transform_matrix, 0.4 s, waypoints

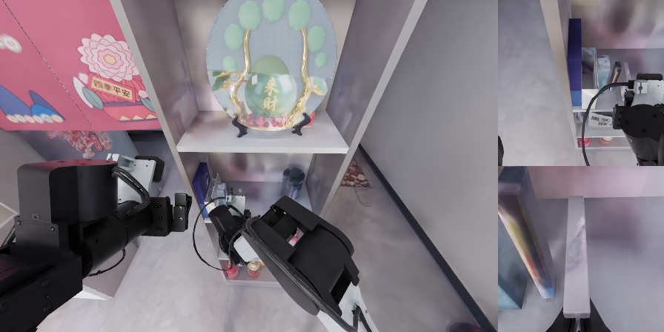R 438 81 58, 90 1 -44, 0 -100 -1, 4. L 269 203 332, 81 0 -58, 0 -100 0, 97. Camera 53 5 630, 74 6 -67, 6 -100 -3
right matrix: 0.435 0.003 0.900 0.438 -0.006 -1.000 0.006 0.081 0.900 -0.009 -0.435 0.058; gripper: 0.004
left matrix: 0.580 -0.001 0.815 0.269 -0.001 -1.000 -0.001 0.203 0.815 0.000 -0.580 0.332; gripper: 0.097

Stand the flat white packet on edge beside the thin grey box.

right matrix: 0.437 -0.004 0.899 0.442 -0.002 -1.000 -0.004 0.083 0.899 0.000 -0.437 0.047; gripper: 0.000
left matrix: 0.580 -0.003 0.815 0.269 -0.002 -1.000 -0.002 0.203 0.815 -0.001 -0.580 0.332; gripper: 0.098
